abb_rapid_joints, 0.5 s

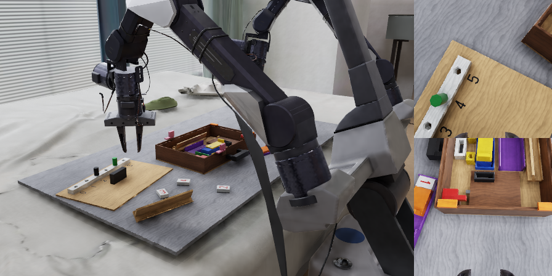R joints 25 107 -74 29 3 -67, 338 -160 129, 1 26 -97, 100 -2 0, 23. L joints -7 118 -94 35 -3 47, 431 266 93, 9 -12 -99, -79 -61 0, 29. Camera -256 941 436, 54 -78 -32, -82 -57 0
T_ROB_R: MoveAbsJ [25.1,106.7,-74.5,29.1,2.9,-67.3], vmax, fine, tool0;
T_ROB_R: g_MoveTo 22.7;
T_ROB_L: MoveAbsJ [-6.8,118.0,-94.1,34.6,-3.3,47.0], vmax, fine, tool0;
T_ROB_L: g_MoveTo 28.7;

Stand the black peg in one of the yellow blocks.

T_ROB_R: g_MoveTo 21.8;
T_ROB_L: MoveAbsJ [0.9,120.8,-100.4,38.0,-6.2,44.4], vmax, fine, tool0;
T_ROB_L: g_MoveTo 29.0;
